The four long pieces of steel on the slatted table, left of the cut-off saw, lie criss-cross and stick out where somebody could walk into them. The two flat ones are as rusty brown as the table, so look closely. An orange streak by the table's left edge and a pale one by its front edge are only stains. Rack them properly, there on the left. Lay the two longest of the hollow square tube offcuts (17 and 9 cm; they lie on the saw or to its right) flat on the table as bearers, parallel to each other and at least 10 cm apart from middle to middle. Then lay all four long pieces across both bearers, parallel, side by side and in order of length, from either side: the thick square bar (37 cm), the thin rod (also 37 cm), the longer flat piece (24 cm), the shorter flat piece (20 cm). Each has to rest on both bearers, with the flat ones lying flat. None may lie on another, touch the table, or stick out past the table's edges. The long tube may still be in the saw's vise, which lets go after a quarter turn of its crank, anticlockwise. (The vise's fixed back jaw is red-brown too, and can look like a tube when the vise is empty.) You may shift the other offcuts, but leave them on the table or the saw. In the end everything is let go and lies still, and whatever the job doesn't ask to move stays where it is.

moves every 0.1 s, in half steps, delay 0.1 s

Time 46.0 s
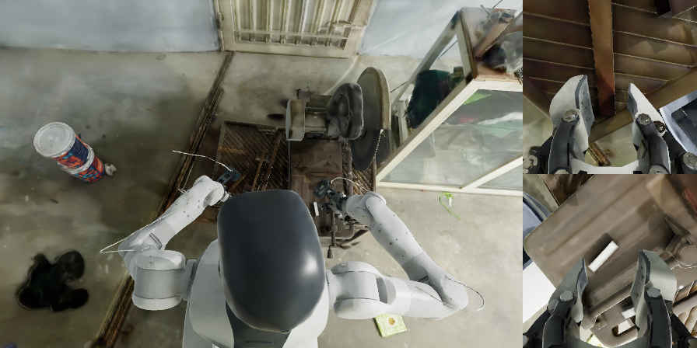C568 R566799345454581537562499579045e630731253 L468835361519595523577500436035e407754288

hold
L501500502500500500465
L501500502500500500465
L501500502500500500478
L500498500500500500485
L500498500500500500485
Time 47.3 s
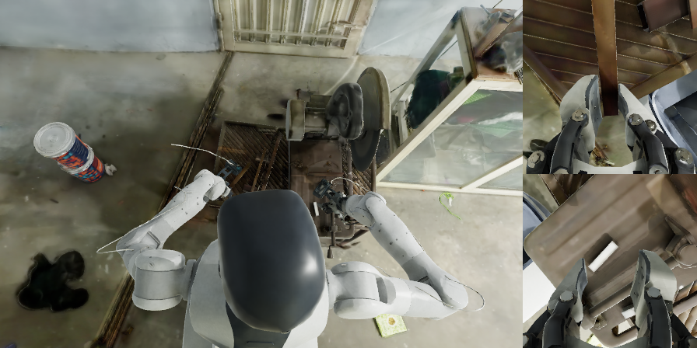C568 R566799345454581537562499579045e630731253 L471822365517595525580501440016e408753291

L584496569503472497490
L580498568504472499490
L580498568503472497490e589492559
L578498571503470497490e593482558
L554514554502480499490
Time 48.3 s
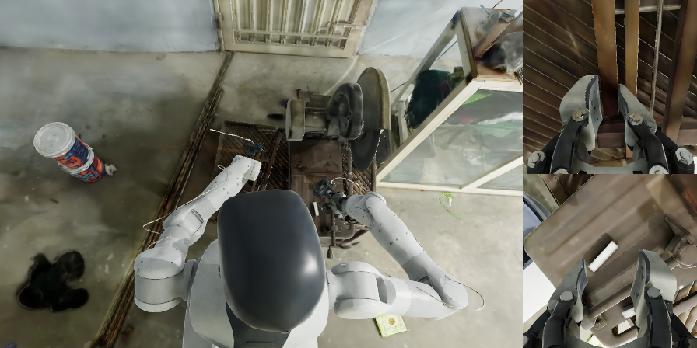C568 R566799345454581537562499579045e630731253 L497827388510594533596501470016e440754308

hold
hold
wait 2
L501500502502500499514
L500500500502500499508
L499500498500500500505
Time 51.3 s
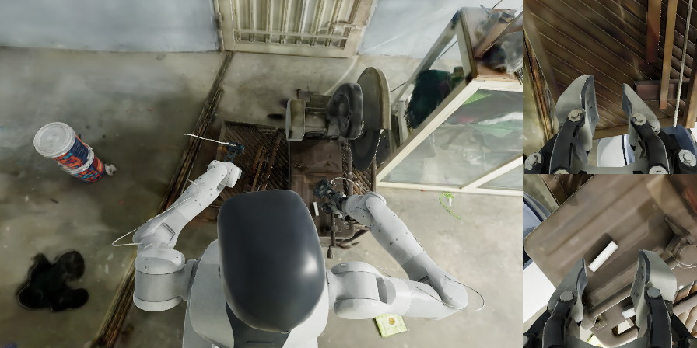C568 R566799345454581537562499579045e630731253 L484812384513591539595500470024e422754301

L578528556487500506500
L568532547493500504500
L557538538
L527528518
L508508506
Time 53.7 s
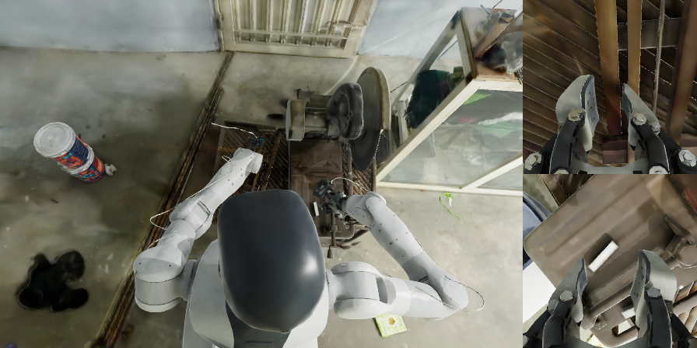C568 R566799345454581537562499579045e630731253 L499826395510594533595501470024e446749313

hold
hold
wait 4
L500500500500500500477
L500500500500500500477
L500500500500500500485
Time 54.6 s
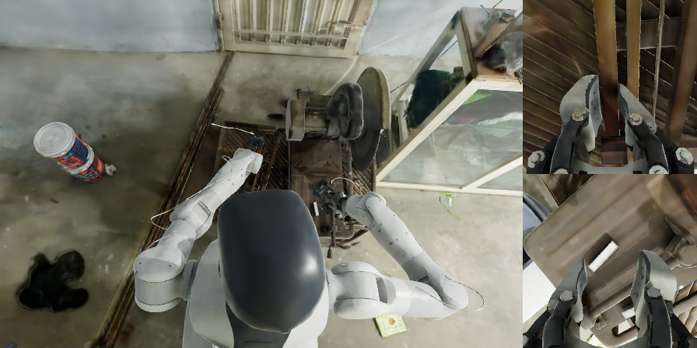C568 R566799345454581537562499579045e630731253 L499827395510594533595501470016e446750312

L500500500500500500485
L500500500500500500485
L496488487
L494474475
L489484455
L488498445
L488506445
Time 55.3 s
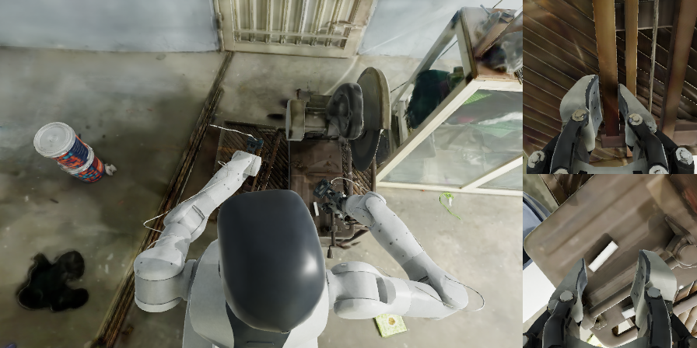C568 R566799345454581537562499579045e630731253 L497823390510594534595501470016e441752310

L494504464
L496504474
L493506473
L493508473
L496506476
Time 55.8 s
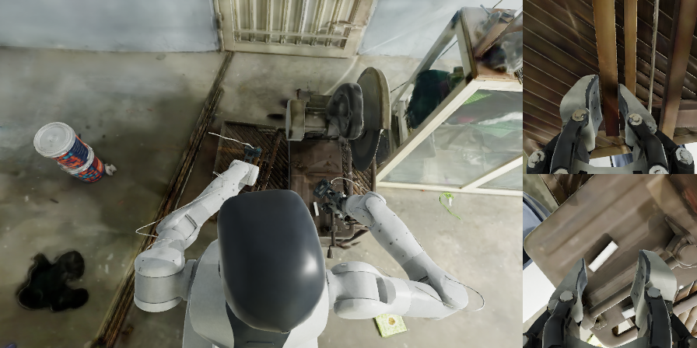C568 R566799345454581537562499579045e630731253 L495824381510594533595500470016e434756304

L496504480
L495504485
L497510491
L499514496
L499518496
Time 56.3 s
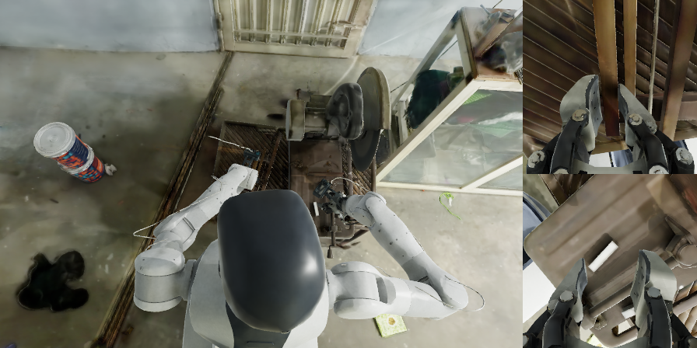C568 R566799345454581537562499579045e630731253 L495825379510594534595500470016e433757302

L501512496
L501506496
hold
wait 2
L501500497500500500514
L501500497500500500508
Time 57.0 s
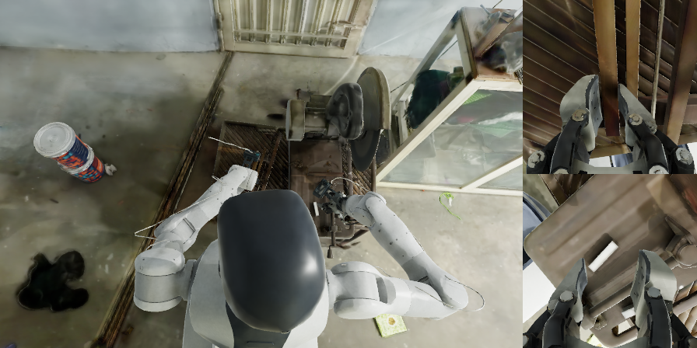C568 R566799345454581537562499579045e630731253 L494827378510594534595501470016e433757302

L501500497500500500505
L500502500
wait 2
L496478501
L496454499
L471440508508500497500
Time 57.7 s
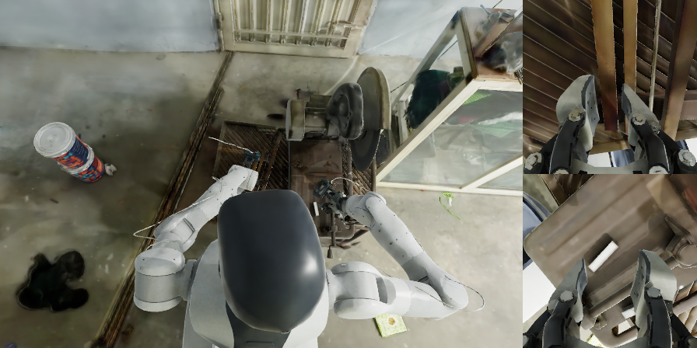C568 R566799345454581537562499579045e630731253 L494825377510594533595500470023e431757301

L445438512513500496500
L422448507513498496500
L422452505513498496500
L420452506515500495500
L420452506515500495500
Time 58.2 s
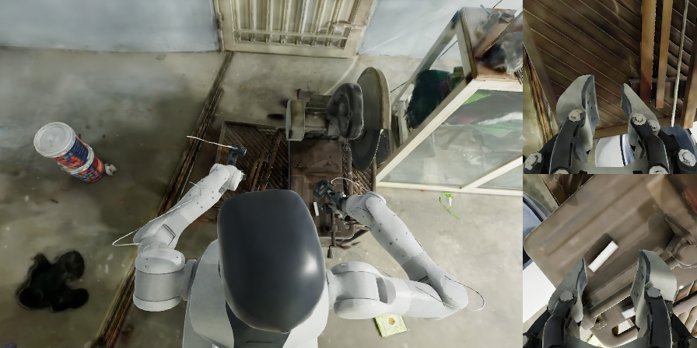C568 R566799345454581537562499579045e630731253 L477810380514589544595500470023e416755296

L450472502509498497500
L485490501
Le494494506
Le494494506
L499496504
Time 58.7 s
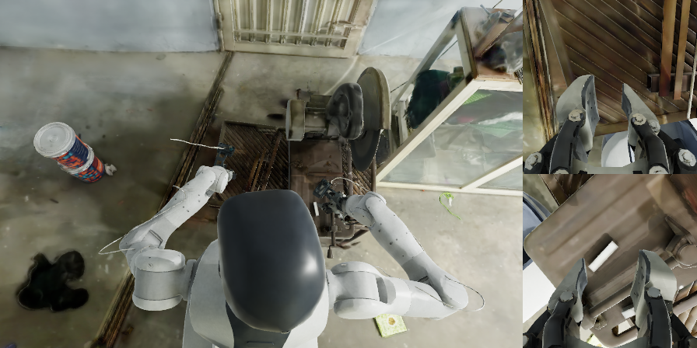C568 R566799345454581537562499579045e630731253 L471807379515587547596500471023e408753292

L499496504
hold
hold
hold
hold
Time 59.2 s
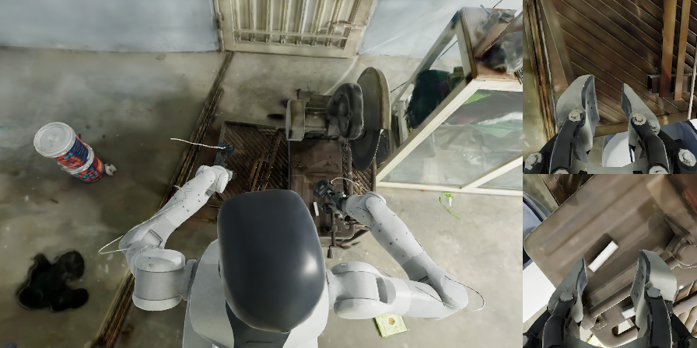C568 R566799345454581537562499579045e630731253 L471807380514587548596500471023e408753292

hold
hold
hold
hold
hold
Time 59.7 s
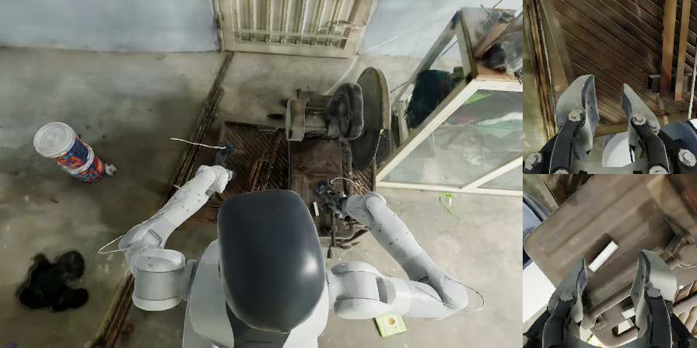C568 R566799345454581537562499579045e630731253 L471807380514587548596500471023e408753292

hold
hold
hold
hold
hold
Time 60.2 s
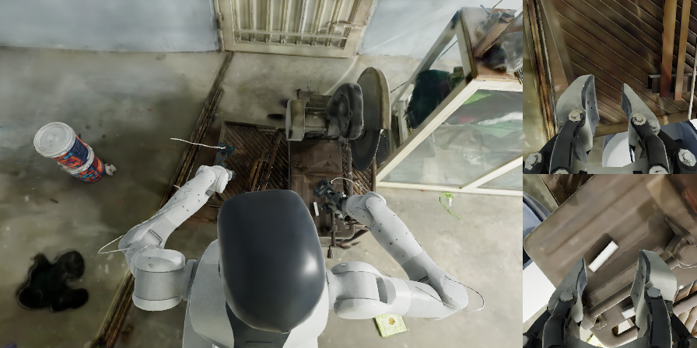C568 R566799345454581537562499579045e630731253 L471807380514587548596500471023e408753292

done
